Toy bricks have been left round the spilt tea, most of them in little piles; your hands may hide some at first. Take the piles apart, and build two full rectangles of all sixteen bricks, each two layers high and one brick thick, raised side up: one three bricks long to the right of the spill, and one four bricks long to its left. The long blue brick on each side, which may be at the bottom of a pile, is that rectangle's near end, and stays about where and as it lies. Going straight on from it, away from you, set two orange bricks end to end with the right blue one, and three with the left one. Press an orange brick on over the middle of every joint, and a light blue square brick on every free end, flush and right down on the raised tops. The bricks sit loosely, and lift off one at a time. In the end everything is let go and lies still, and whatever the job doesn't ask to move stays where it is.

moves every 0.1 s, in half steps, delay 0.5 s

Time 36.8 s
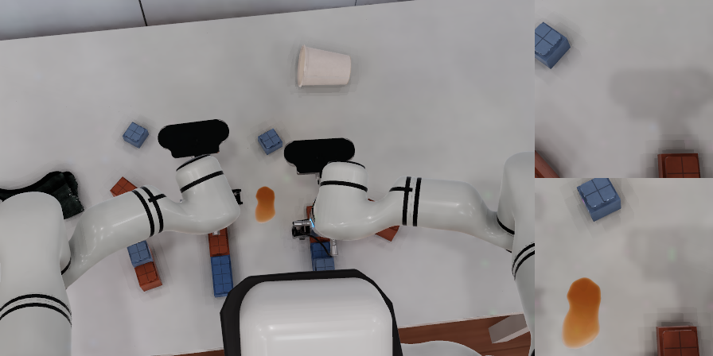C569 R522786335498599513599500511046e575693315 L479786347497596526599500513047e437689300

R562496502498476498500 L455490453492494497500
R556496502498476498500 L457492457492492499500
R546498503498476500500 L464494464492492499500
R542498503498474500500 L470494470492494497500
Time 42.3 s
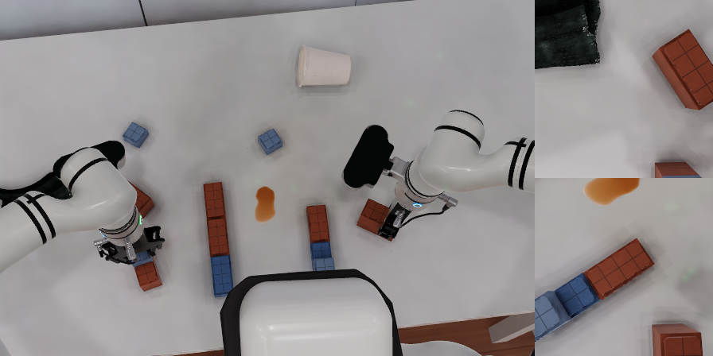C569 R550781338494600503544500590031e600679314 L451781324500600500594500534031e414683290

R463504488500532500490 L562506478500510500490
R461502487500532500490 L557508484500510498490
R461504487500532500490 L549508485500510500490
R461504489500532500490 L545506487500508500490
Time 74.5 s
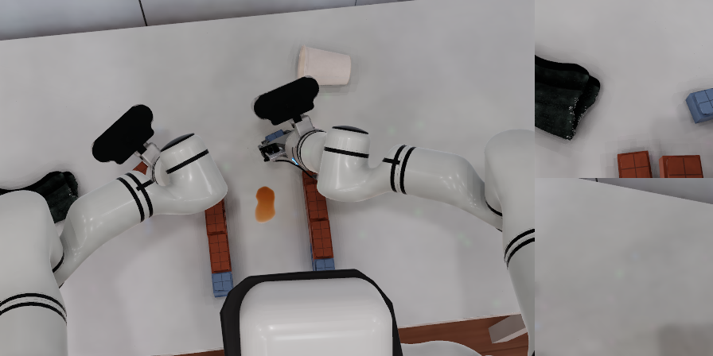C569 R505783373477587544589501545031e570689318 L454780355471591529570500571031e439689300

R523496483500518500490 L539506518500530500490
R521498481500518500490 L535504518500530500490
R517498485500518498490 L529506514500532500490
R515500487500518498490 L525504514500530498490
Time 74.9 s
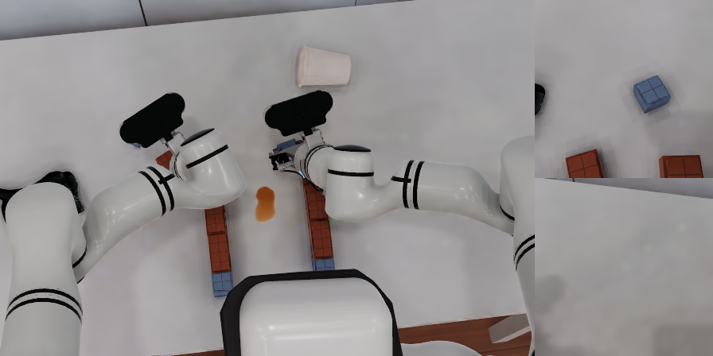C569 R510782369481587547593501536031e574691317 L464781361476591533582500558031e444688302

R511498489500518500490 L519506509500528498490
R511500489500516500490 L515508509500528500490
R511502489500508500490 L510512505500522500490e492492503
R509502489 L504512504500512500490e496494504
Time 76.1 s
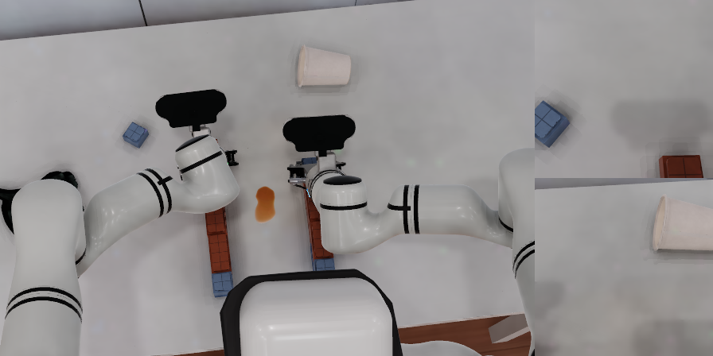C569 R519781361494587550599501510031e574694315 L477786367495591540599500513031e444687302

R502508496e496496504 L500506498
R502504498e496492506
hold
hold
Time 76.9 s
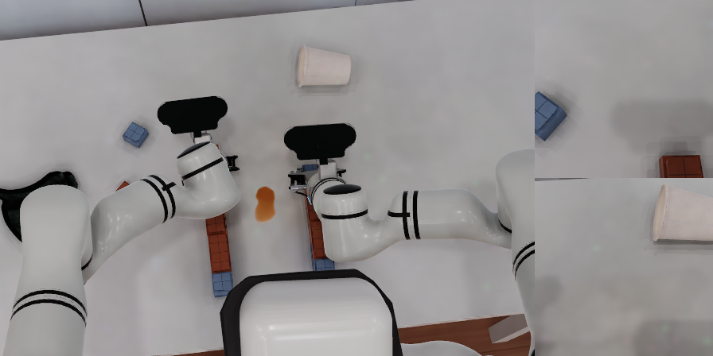C569 R519784360494587550599501511031e574694314 L477789366495591540599500513031e446689302

hold
R500500496 L500502498
R500500494
R500500494 L502502498
R502502496 L502502496
R500502500 L502504496
R500502502 L502504496
R500504500e494492506 L502504498
R498506498e494492506 L500502498
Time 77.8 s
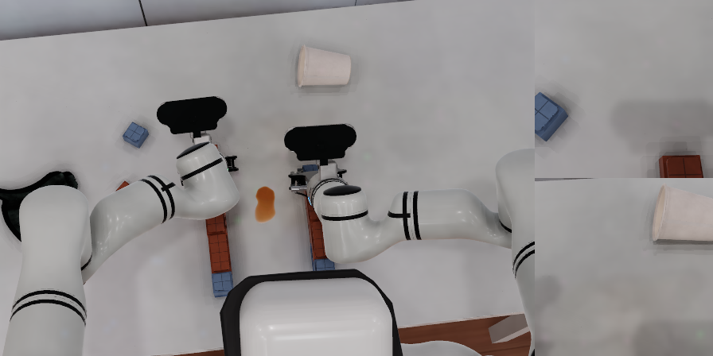C569 R519784360494587550599501511031e574694314 L477789366495591540599500512031e446689302

R500506500 L500502496
R500506500 L500502496
R498506500 L498504498
R498506498
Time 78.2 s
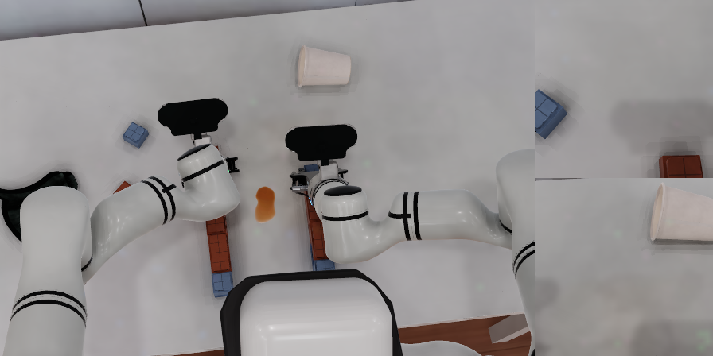C569 R520784360494587550599501510031e574694315 L477790365495591540599500512031e446689301

R498504498 Le500492504
R498502498 Le500492506
hold
hold
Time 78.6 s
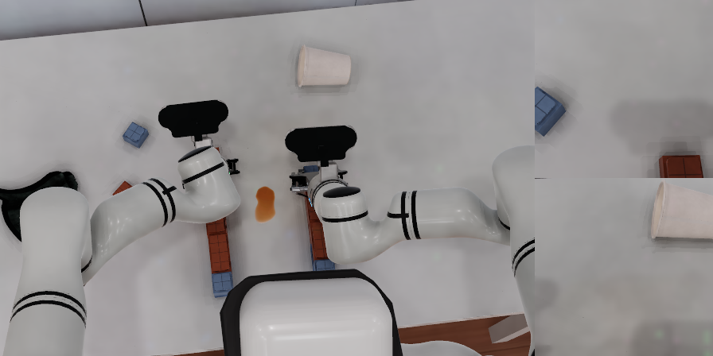C569 R520785360494587550599500510031e574693315 L477790365495591540599500512031e446690301

hold
hold
hold
R500500500500500500516 L502500498500500500517
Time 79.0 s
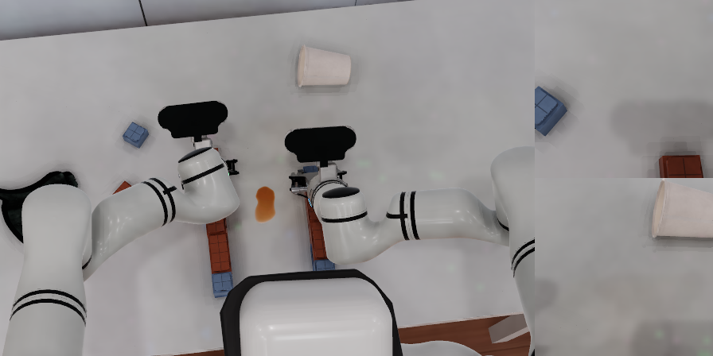C569 R520785360494587550599500510031e573694315 L477791365495591540599501512031e446689302

R500500500500500500516 L500500498500500498517
R500500500500500500513 L502500500500502500512
hold
hold
hold
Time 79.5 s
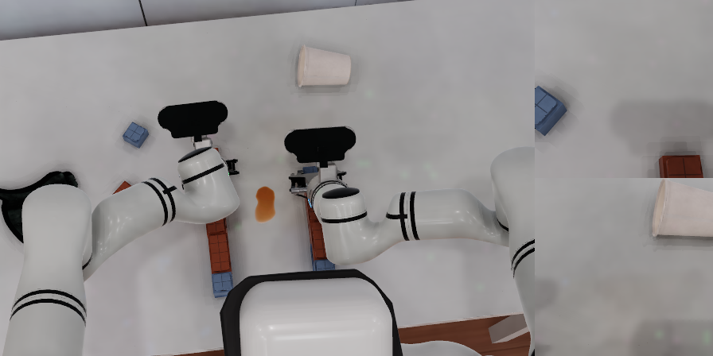C569 R519786360494587550599500510032e573694315 L477791365495591540599500513033e446689302

hold
R500488500 L500490500
R502474498 L500480500
R515458485498500498500 L488466497500494500500
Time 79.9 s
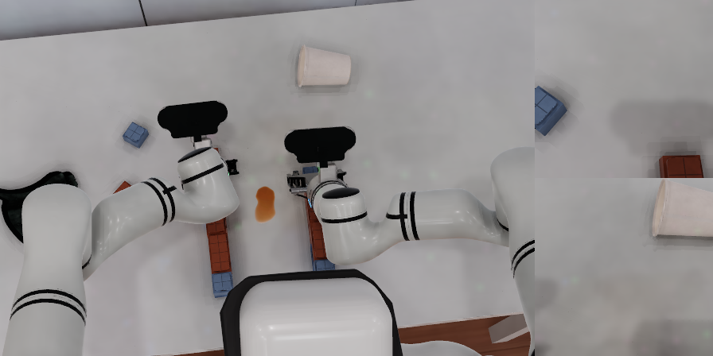C569 R519786360494587550599500511046e573694315 L477791365495591540599500512047e446689302

R528452472494500498500 L478456493500492498500
R538458462492500499500 L467466490500490500500
R547466457492500499500 L457482485500484500500
R549474453492500497500 L461490484500486500500
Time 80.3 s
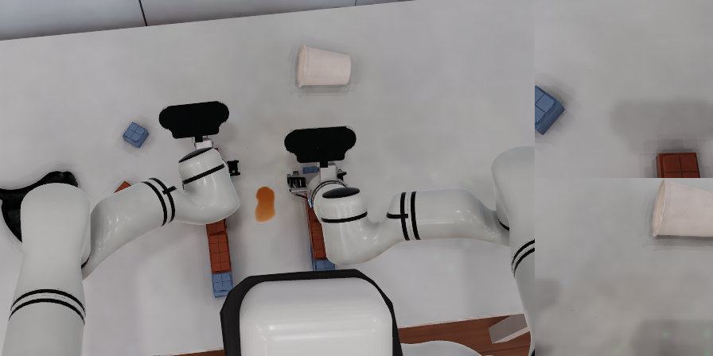C569 R519784359494587550599501510046e574693315 L477790364495591540599500511047e445688302

R547474455492500497500 L463494484500486500500
R547474453492500499500 L463496484500484500500
R540478462492502499500 L469498486500486500500
R541478460490502497500 L469500486500484500500
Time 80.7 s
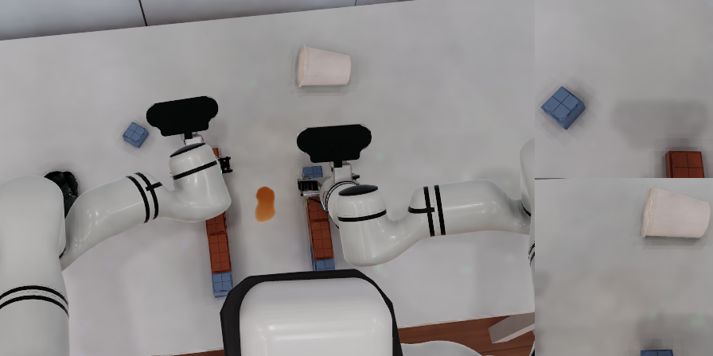C569 R525776353494589546599501511046e580689317 L473783362493592539598500518047e439685303

R541474456490500497500 L467502484500480500500
R543476457488500497500 L467502484500480500500
R538478462488500497500 L471502486500480500500
R534480468488500497500 L475502488500480500500
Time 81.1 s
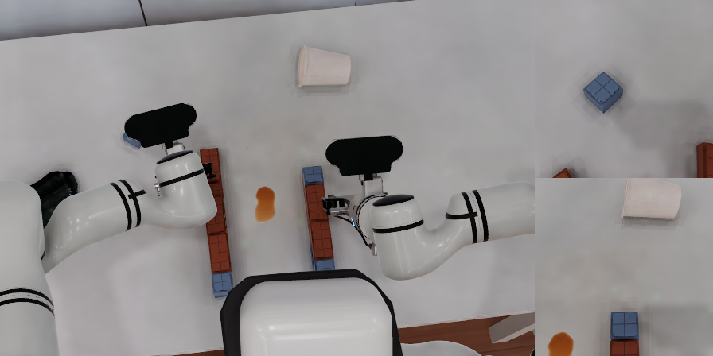C569 R535770342495592540599500511046e590684316 L466782357489592538596500529047e434685301

R530484470488500499500 L477502489500480500500
R526486476488500499500 L483502489498480500500
R521488477488500499500 L485502489498480500500
R517488481488500499500 L487502491500480498500
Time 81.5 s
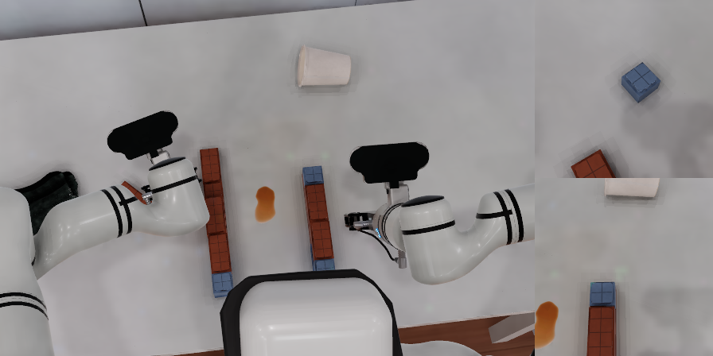C569 R541765334496594533599500512046e596680315 L460783354485592536591499540047e432686300

R515490481488500497500 L489502491500480498500
R515490485488500497500 L486502493500478500500
R513490489490498499500 L488502493498480500500
R511492491490500499500 L492500494498480500500
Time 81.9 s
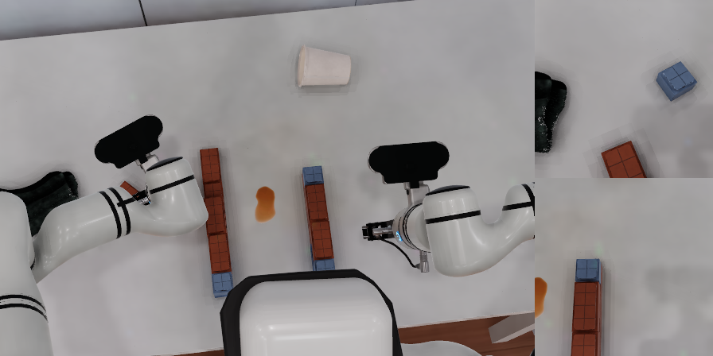C569 R547762328497597525599500512046e601675314 L456783352479592533585500553047e431687299

R511494491488500497500 L494500496500480500500
R508494493488500497500 L496500496500480498500
R506494494488500499500 L494500496500480498500
R506494492488500499500 L492500496498486500500
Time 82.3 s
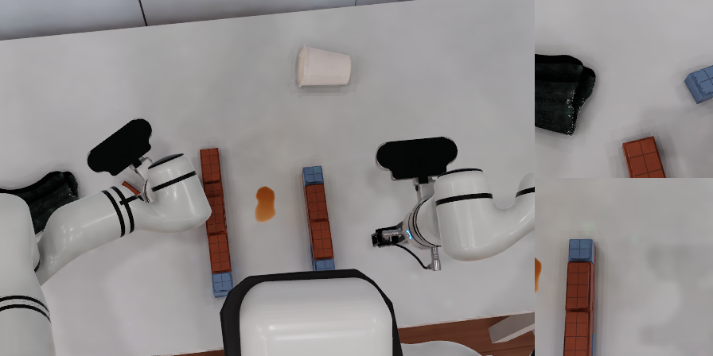C569 R550760324498599516599500514046e604671314 L452784350475592529575500567047e433688299

R506494492490502499500 L494502496498492500500
R506494492492500499500 L494500496
R506494494494500500500 L494500494
R506494494 L490500495
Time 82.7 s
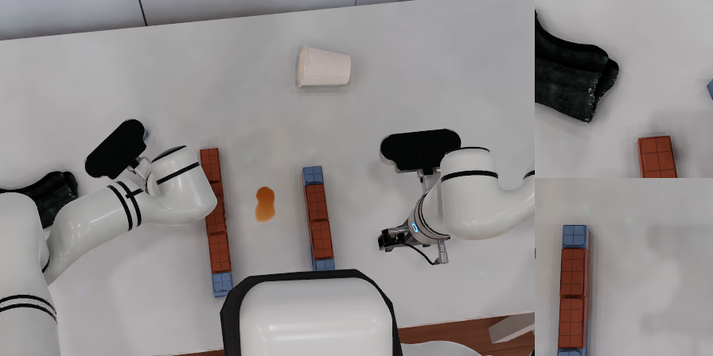C569 R552759323499600508599500514046e605668314 L451784349472593525565500576047e435688299

R508494495 L488500497
R506496494 L492500499
L496500500
hold
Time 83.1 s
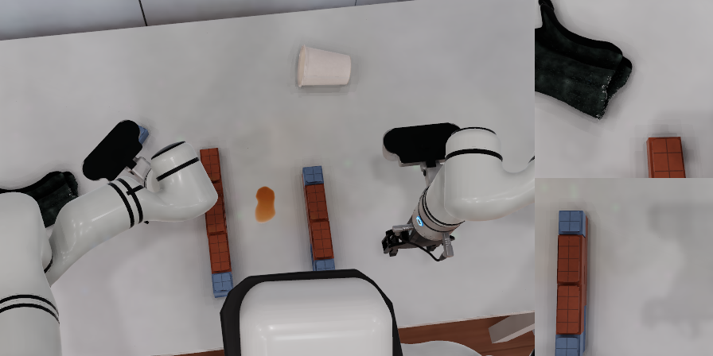C569 R553758321500600500599500514046e606666314 L450784348471593523561500579047e435689299

hold
hold
hold
hold
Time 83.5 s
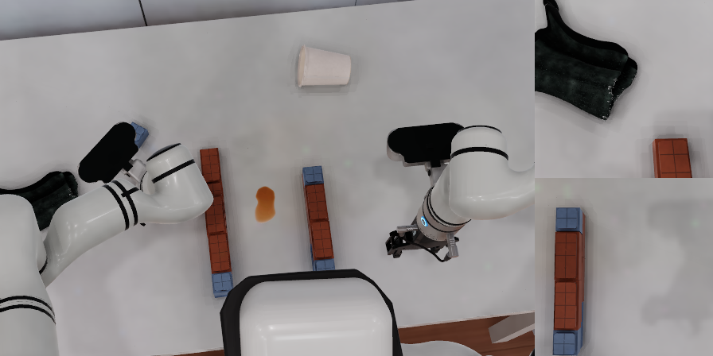C569 R554758320500600500599500514046e606666313 L449784347471593522561500579047e434689299

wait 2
L496506504
L492512505
L494510504
L498510502
L498512504
L496514504
L498512504
L498512502
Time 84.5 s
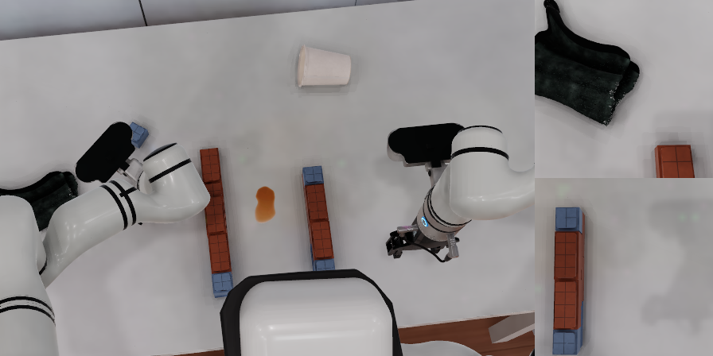C569 R554758320500600500599500514046e606666313 L447785348470593523561500579047e434689298

L498510502
L498510502
L498512504
L498512504
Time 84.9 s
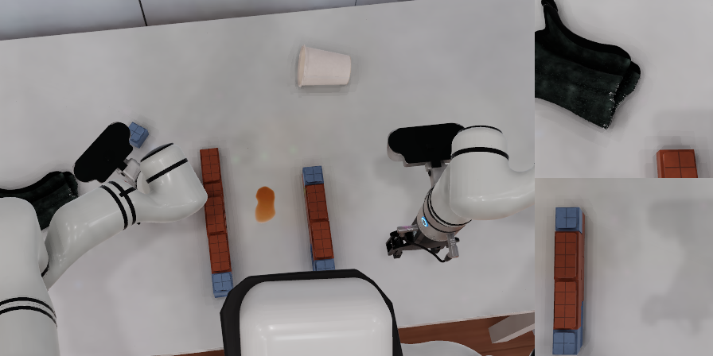C569 R554758320500600500599500514046e606666313 L446787349470593523561500579047e434690298

L498512502
L500508500
L502504498
hold
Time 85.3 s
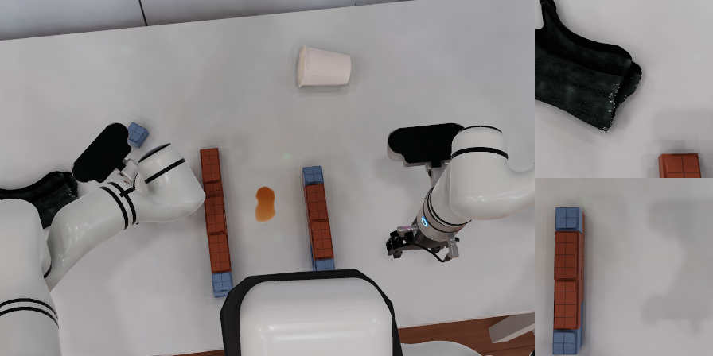C569 R554758320500600500599500514046e606666313 L445789350470593523561500579047e435690298

hold
L502500500500500500472
L502500500500500500472
L502500500500500500483
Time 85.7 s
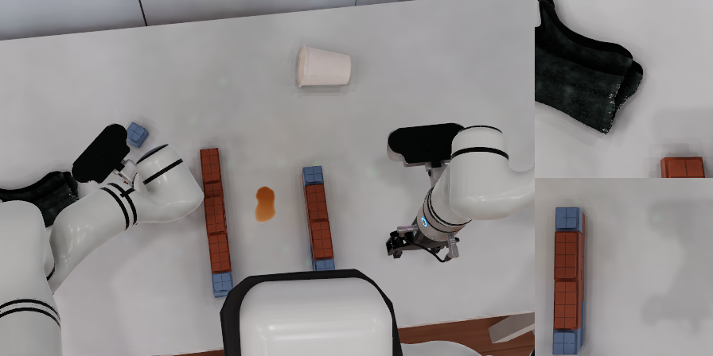C569 R554758320500600500599500514046e606666313 L444791350470593523561500580047e435691298

L502500500500500500488
L502486500500500500488
L502472500500500500488
L521466509502506500490
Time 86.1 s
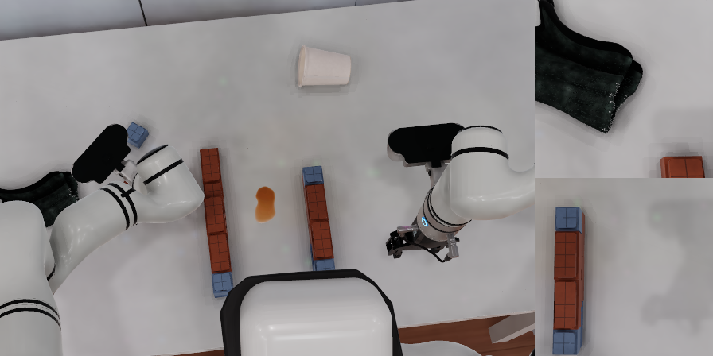C569 R554758320500600500599500514046e606666313 L445791350470593523561500579031e435691298

L543466517502514500490
L563474520500524498490
L569482520500530498490
L565488518500532498490
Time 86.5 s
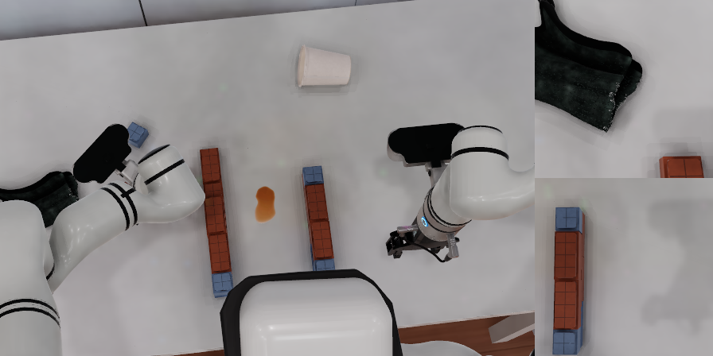C569 R554758320500600500599500514046e606666313 L445789349470593522561500579031e435690298

L557490514500532500490
L547492513500530500490
L545494511500532500490
L537494510500532500490
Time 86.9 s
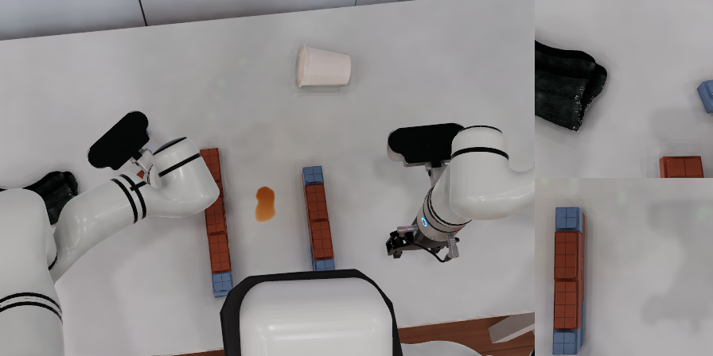C569 R554758320500600500599500514046e606666313 L455783353474593527572500569031e437688301

L534494508500532500490
L525496510500530500490
L524496508500530498490
L520496507502530498490
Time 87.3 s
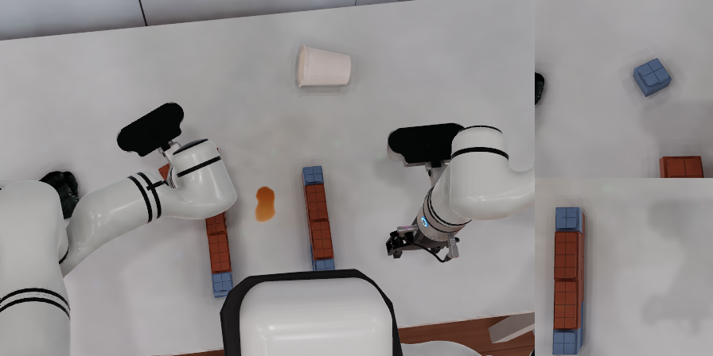C569 R554758320500600500599500514046e606666313 L466782356481593532587500550031e440686302

L516500505500528500490
L512500503500518500490
L512498503500510500490
L512500503
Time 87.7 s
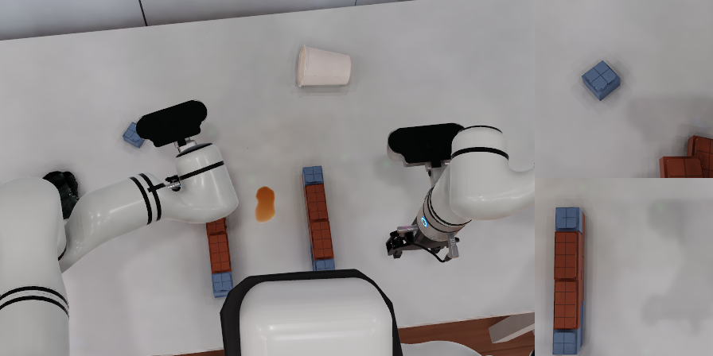C569 R554758320500600500599500514046e606666313 L472781357488593535595500531031e439685303

L512502503
L512504501
L512504499
L508508497
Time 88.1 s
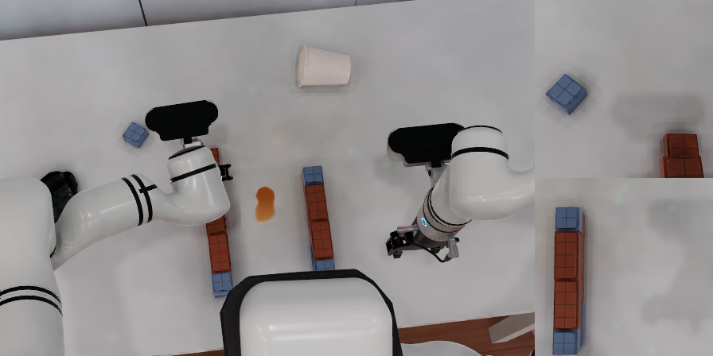C569 R554758320500600500599500514046e606666313 L475781358495593537599500514031e438684303

L502510496
L500510498
L500510496
L500506498
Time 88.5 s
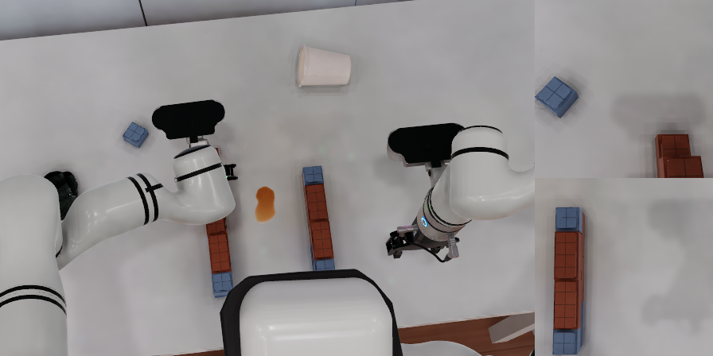C569 R554758320500600500599500514046e606666313 L477782358495593537599500513031e439684303

hold
hold
hold
hold
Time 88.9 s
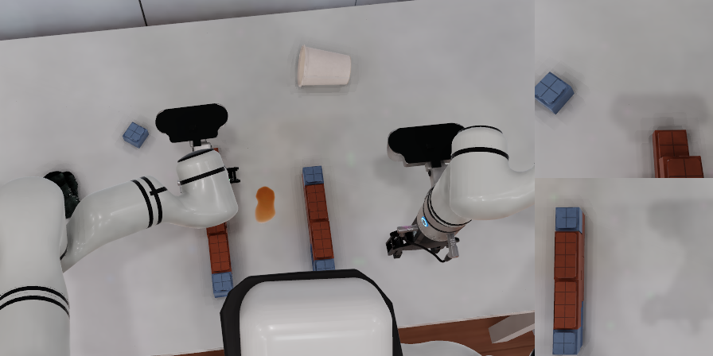C569 R554758320500600500599500514046e606666313 L478783358495593537599500513031e440685303

L500502498
L500504498
L500506496
L500506498
L500506498
L502506500
L500506500
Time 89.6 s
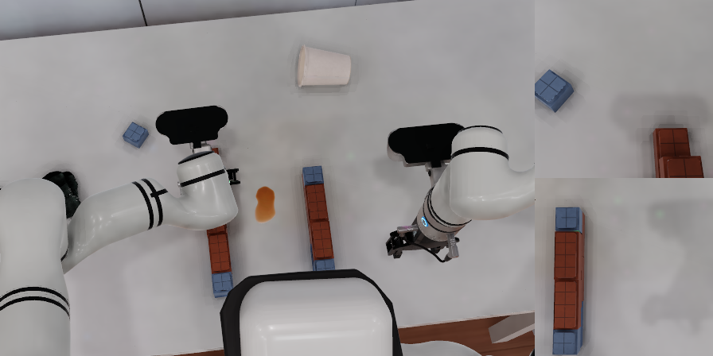C569 R554758320500600500599500514046e606666313 L478784357495593537599500513031e440686302

L500504500
hold
hold
hold
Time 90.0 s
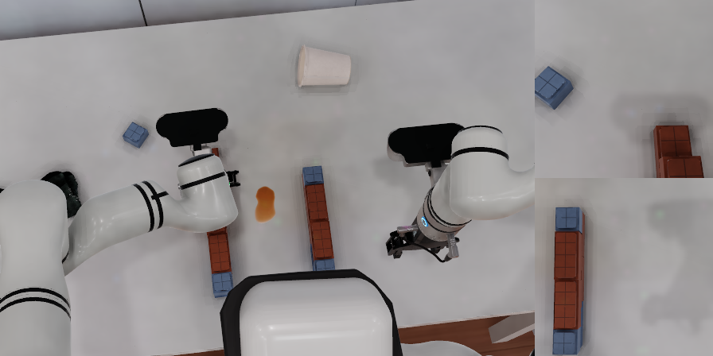C569 R554758320500600500599500514046e606666313 L478785357495593537599500513031e440687302

hold
L500500500500500500516
L500500500500500500516
L500500500500500500513
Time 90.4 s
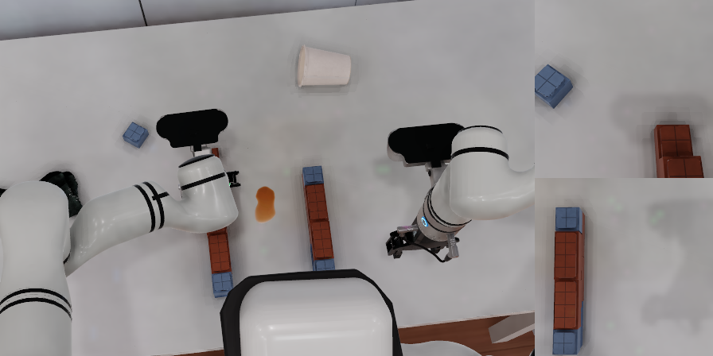C569 R554758320500600500599500514046e606666313 L478786357495593537599500513031e440687302

hold
L500488500
L500474500
L488454507502504500500
L473442514504506500500
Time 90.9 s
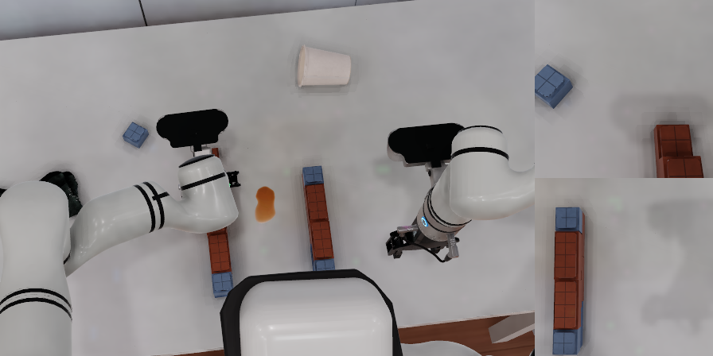C569 R554758320500600500599500514046e606666313 L478786357495593537599500513045e440687302

L446458525506508502500
L432482528504512502500
L441494520502508502500
L445502521504508502500
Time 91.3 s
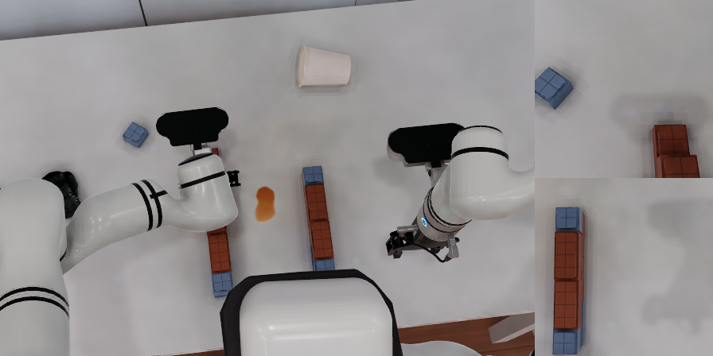C569 R554758320500600500599500514046e606666313 L478783357496593537599500511047e438685302

L442512522506514502500
L436514522506514502500
L443512520506514502500
L453510517504514502500
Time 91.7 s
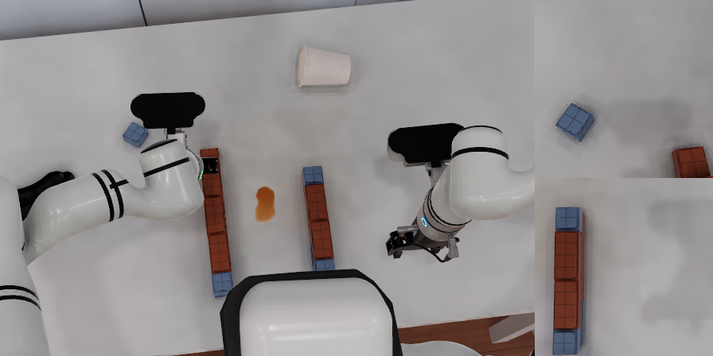C569 R554758320500600500599500514046e606666313 L467776361497592540600501503047e428680301

L457510515504514502500
L465508514506514500500
L467508510506514502500
L471506508504516502500
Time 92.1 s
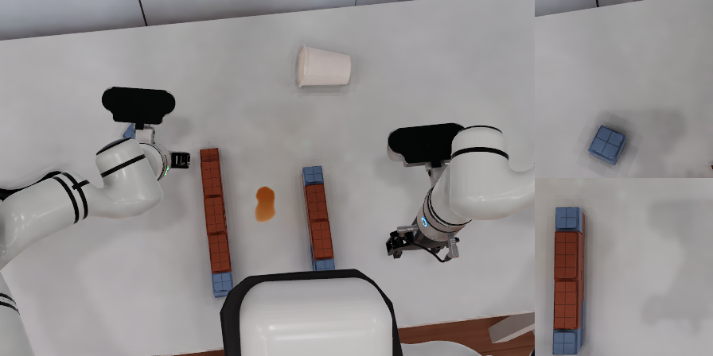C569 R554758320500600500599500514046e606666313 L457778366501590544599504490047e422679298

L475504510504516502500
L477502511506514500500
L482504507506514500500
L484504505506514502500
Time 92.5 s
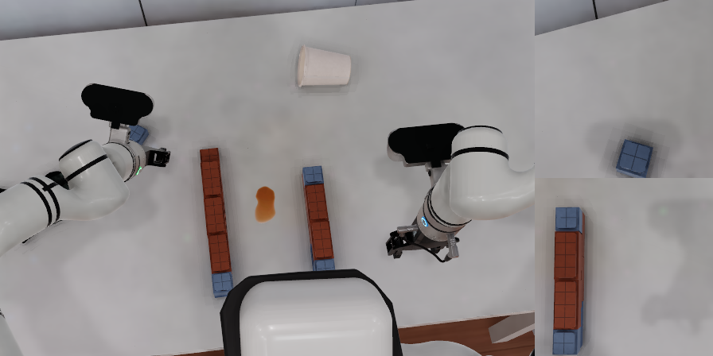C569 R554758320500600500599500514046e606666313 L449780369505588547597506478047e417678295

L486502505506514502500
L488500505506516502500
L486500507504514502500e491508487
L488500507504512500500e491514485
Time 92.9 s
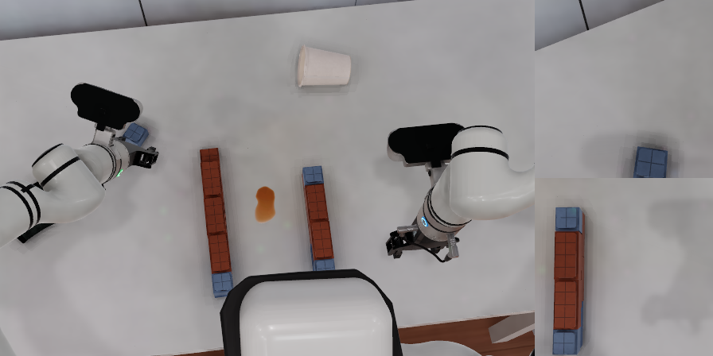C569 R554758320500600500599500514046e606666313 L445782370510586549594509466047e415677293

L490506501502506498500
L490504501
L494502504
L492502503
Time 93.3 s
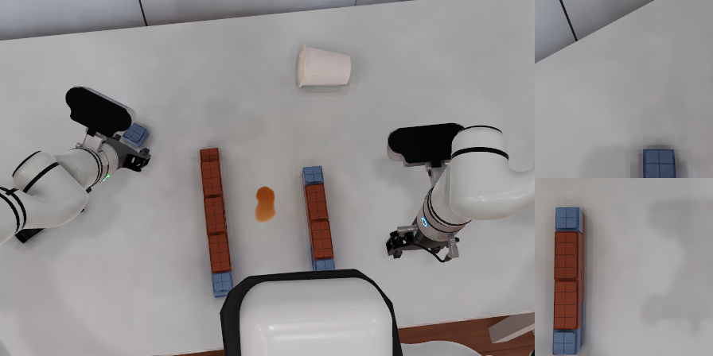C569 R554758320500600500599500514046e606666313 L443782372514585552588514454047e413677292

L492502503
L496500504
hold
hold
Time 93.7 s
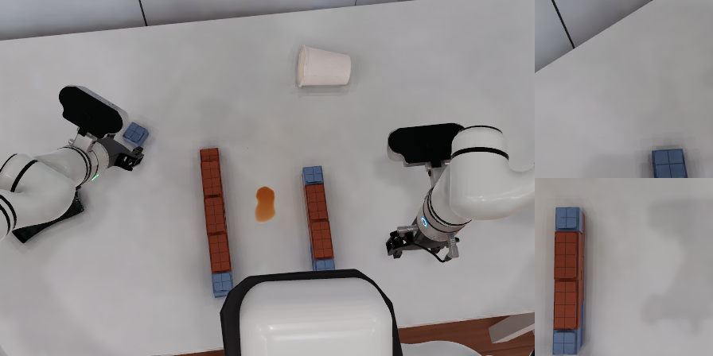C569 R554758320500600500599500514046e606666313 L441782372515584552586514451047e413679291

hold
hold
hold
hold
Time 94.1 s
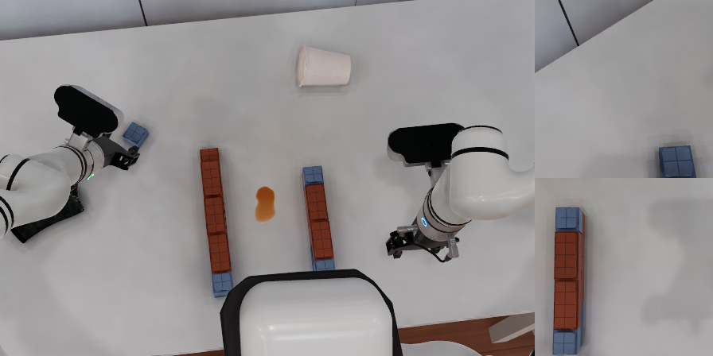C569 R554758320500600500599500514046e606666313 L439783373515584552586514451047e413679291

L504504506
L507508510
L511506511
L511506511
L509508513
L509508509
L509506509
L507506510
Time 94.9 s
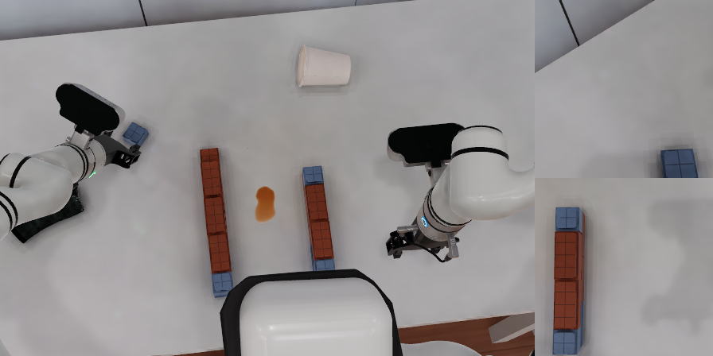C569 R554758320500600500599500514046e606666313 L440784374515584552586514452047e414681291

L509508511
L511508509
L510506507
L508506506
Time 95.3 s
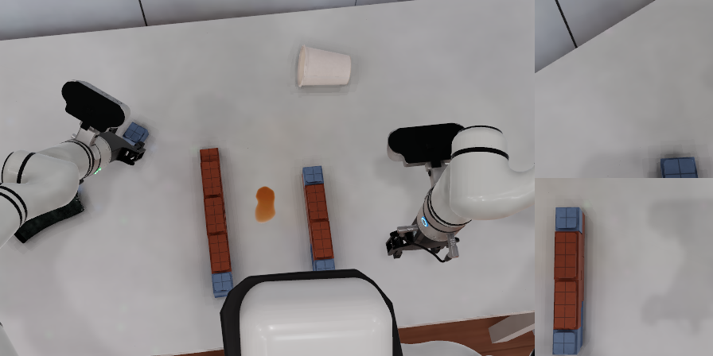C569 R554758320500600500599500514046e606666313 L441786376515584552586514452047e417683292

L506506506
L508506506
L507506508
L507506508
